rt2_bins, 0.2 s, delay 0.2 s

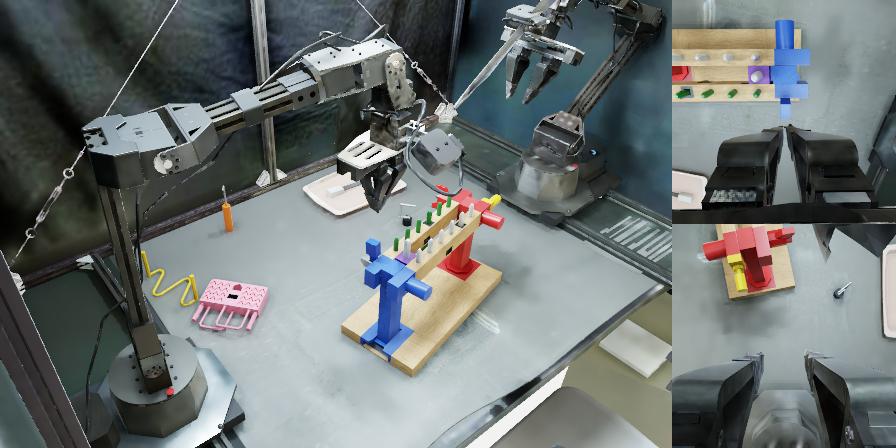R -2 -293 308, -1 46 -89, 100 0 -1, 28. L -65 111 273, -3 1 -100, -19 98 1, 0. Camera -573 586 755, 63 -49 -60, -62 -79 0

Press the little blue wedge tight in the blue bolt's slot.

0 128 128 128 128 127 128 143 128 129 122 128 128 128 255
